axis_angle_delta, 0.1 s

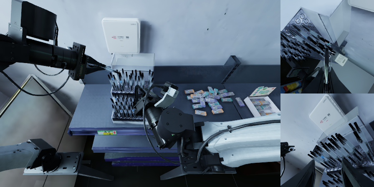R 190 -48 250, 94 35 1, 27 -69 -67, 42. L 250 93 304, 41 -69 -59, 58 -31 76, 8. Camera -78 -39 576, 61 0 -79, -1 -100 0

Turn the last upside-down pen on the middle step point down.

right position: -0.8 6.4 3.7; rotation: 0.75 -0.61 -0.24 7.7; gripper: 4.8
left position: -1.5 -0.4 -0.4; rotation: -0.69 0.73 -0.04 23.9; gripper: 0.3
